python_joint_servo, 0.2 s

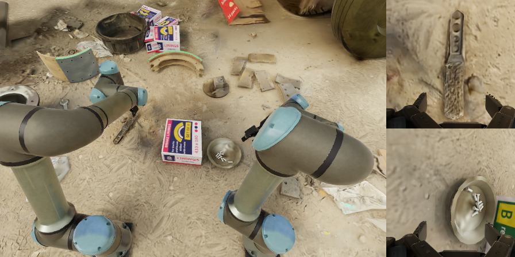R joints 58 -78 116 -101 -67 -53, 437 -304 85, -16 56 -82, -21 79 58, 88. L joints 80 -67 99 -124 -91 11, 612 333 89, 1 -1 -100, 35 94 0, 87. Camera -96 1 991, 56 -3 -83, -1 -100 3
right.servo_j([1.005, -1.369, 2.030, -1.760, -1.178, -0.918])
right.gripper.move(0.088)
left.servo_j([1.405, -1.163, 1.736, -2.159, -1.587, 0.201])
left.gripper.move(0.087)

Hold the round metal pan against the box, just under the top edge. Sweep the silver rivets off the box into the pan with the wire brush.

finish()
